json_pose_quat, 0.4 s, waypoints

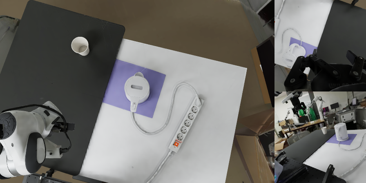R 448 139 381, 0 -13 -99, -24 96 -12, 87. Camera 533 -151 1343, 13 3 -99, 24 -97 0
{"arm": {"position": [0.448, 0.139, 0.381], "rotation": [0.005, 0.119, -0.991, 0.063], "gripper": 0.087}}

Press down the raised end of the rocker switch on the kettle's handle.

{"arm": {"position": [0.471, 0.104, 0.376], "rotation": [0.004, 0.105, -0.993, 0.054], "gripper": 0.044}}
